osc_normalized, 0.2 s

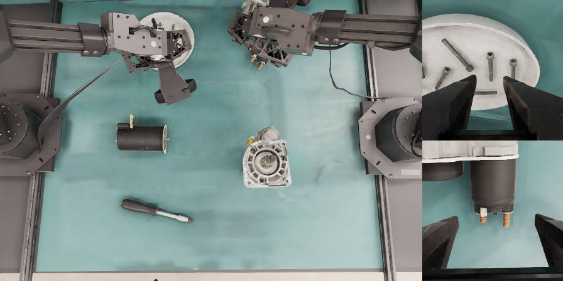R 205 -121 86, 28 -19 -94, -54 -84 1, 65. L 201 136 56, 35 16 -92, -40 92 0, 22. Camera -164 13 799, 19 -2 -98, 1 -100 2

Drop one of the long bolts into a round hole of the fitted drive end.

[0.000, 0.000, 0.000, 0.000, 0.000, 0.000, -0.89, 0.000, 0.000, 0.000, 0.000, 0.000, 0.000, 0.39]
